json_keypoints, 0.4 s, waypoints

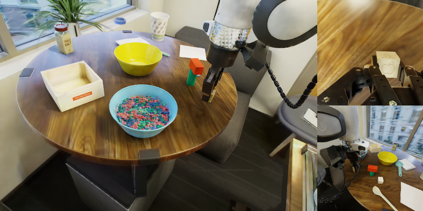R 491 31 45, -1 2 -100, -3 100 2, 30. Camera 412 518 396, 33 -67 -67, -85 -52 10
{"arm": {"points": [492.3, 28.5, 164.9, 492.2, 6.0, 44.3, 490.6, 56.1, 45.4]}}

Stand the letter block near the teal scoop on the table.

{"arm": {"points": [497.7, 32.6, 138.9, 497.3, 22.7, 18.8, 497.2, 42.7, 18.9]}}
